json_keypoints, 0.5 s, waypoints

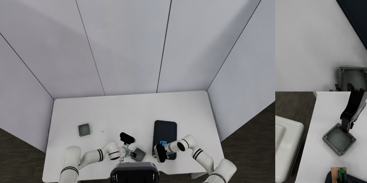R 279 -142 83, 8 34 -93, 96 23 17, 12. L 291 15 41, 19 -29 -94, -50 -85 16, 20. Camera -9 -13 1401, 49 -1 -87, -3 -100 0
{"right": {"points": [268.7, -183.7, 195.6, 263.2, -146.0, 80.7, 294.4, -138.6, 86.2]}, "left": {"points": [268.5, 49.1, 153.7, 281.4, -2.3, 44.2, 301.4, 31.6, 37.9]}}

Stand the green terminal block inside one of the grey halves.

{"right": {"points": [290.6, -68.9, 183.7, 274.2, -57.7, 64.9, 288.5, -43.8, 65.9]}, "left": {"points": [310.4, 154.2, 169.7, 347.3, 117.5, 59.8, 334.9, 154.2, 50.6]}}
